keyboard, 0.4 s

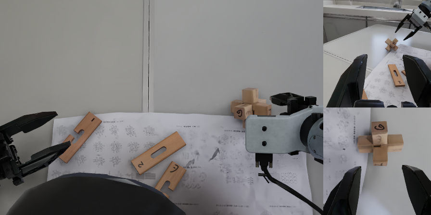R 174 659 232, -27 82 50, -2 -53 85, 45. L -142 592 184, 90 0 44, 44 -4 -90, 43. Camera 737, 0 94 35, 100 0 0

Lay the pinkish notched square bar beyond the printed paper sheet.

R> a2 f13 w7 i1 q1 L> f1 x1
